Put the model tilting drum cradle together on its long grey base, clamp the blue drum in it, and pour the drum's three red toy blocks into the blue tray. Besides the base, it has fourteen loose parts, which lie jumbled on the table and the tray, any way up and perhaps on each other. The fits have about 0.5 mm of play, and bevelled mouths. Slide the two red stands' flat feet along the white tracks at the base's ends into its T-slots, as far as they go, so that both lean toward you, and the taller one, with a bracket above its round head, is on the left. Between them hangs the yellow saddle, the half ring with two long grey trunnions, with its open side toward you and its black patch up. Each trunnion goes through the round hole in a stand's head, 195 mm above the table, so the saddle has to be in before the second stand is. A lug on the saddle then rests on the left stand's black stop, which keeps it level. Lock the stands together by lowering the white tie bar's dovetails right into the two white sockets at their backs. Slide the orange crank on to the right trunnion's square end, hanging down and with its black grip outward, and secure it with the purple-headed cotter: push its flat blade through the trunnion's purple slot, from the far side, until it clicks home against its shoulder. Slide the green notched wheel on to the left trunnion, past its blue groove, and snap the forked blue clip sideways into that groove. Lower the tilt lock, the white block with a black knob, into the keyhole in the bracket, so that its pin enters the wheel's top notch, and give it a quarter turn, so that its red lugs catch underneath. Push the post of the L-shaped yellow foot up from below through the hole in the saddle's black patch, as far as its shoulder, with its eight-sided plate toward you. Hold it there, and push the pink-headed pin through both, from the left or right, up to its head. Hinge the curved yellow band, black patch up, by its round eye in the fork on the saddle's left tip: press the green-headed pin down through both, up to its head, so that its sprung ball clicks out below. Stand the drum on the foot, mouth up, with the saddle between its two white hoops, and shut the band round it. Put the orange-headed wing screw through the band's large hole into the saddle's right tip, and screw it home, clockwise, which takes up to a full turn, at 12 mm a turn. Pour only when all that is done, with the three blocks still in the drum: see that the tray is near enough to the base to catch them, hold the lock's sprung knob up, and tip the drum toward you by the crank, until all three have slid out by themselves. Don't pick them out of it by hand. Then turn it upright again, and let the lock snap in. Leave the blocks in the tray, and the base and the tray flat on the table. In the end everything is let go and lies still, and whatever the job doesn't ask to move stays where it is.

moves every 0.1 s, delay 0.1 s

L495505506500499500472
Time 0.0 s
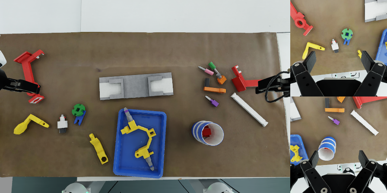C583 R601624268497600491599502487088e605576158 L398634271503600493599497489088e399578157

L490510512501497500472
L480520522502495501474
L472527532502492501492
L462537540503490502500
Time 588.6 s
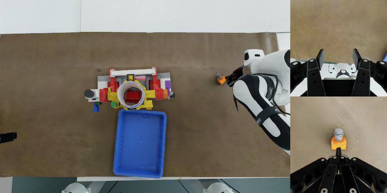C583 R607698297492599507569500572000e609587182 L381637231499600500600501510058e372583113

R500510500500500500540
R499512501500500500540
R499513502501500500539
R499513503501500499526
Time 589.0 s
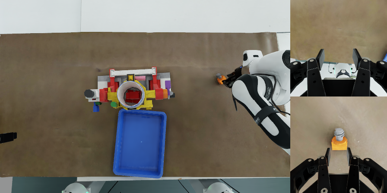C583 R607700297492599506569501572046e609588183 L381637231499600500600501510058e372583113

R499513502501500499513
R500513502
R500512502
R501512502
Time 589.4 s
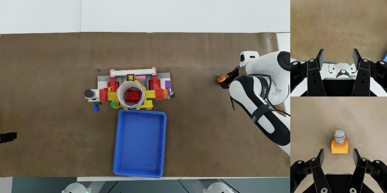C583 R606704297492599506569501572066e609589185 L381637231499600500600501510058e372583113

R501512502
R500512502
R500511501
R500510501
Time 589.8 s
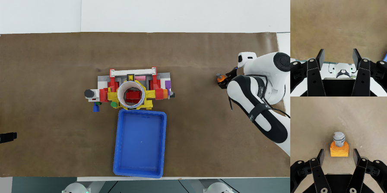C583 R606707298492599506569501572066e609591187 L381637231499600500600501510058e372583113

R501508501
R501506501
R501504500
R501502500
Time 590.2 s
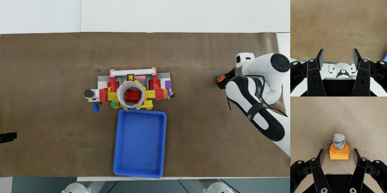C583 R606710298492599506569502572066e609591188 L381637231499600500600501510058e372583113

hold
hold
hold
hold
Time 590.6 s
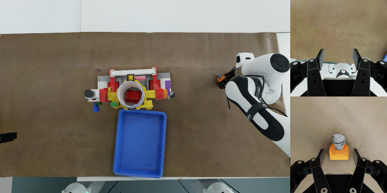C583 R606710298492599506569501572066e609592188 L381637231499600500600501510058e372583113

R502501498
R502501497
R502501497
R501500497
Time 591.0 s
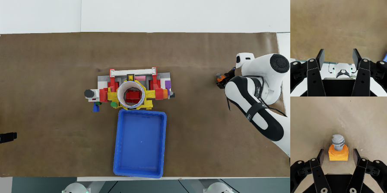C583 R606710299492599507569501572066e609592188 L381637231499600500600501510058e372583113

R501499498
R501498499
R501498499
R501498499
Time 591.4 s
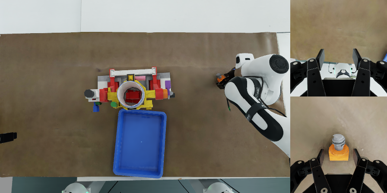C583 R606710298492599507569500572066e609592188 L381637231499600500600501510058e372583113

R501498499
R500498499
R500498499
R500498499
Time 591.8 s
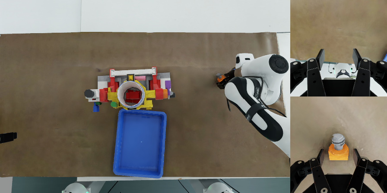C583 R606711298493599507569500572066e609592188 L381637231499600500600501510058e372583113

R500498499
R500498499
R500498499
R500498499
hold
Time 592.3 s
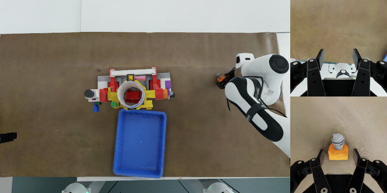C583 R606710299493599507569500572066e609591188 L381637231499600500600501510058e372583113

hold
R500500498
hold
R500500499500500500460
R500500499500500500460
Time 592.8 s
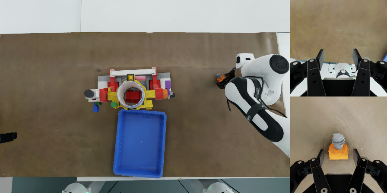C583 R606710298493599507569500572065e609591188 L381637231499600500600501510058e372583113

R500500500500500501460
R500500500500500501460
R500500500500500501460
R500500500500500501460
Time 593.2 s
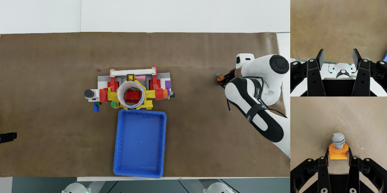C583 R606710298493599507569500572040e609591187 L381637231499600500600501510058e372583113

R500500500500500501460
hold
hold
hold
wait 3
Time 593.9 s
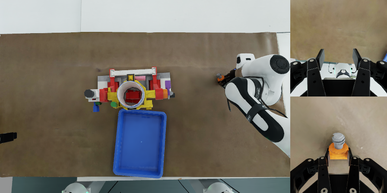C583 R607710298493599507570500572040e609591187 L381637231499600500600501510058e372583113

R497500500
R497500500
R498500500
hold
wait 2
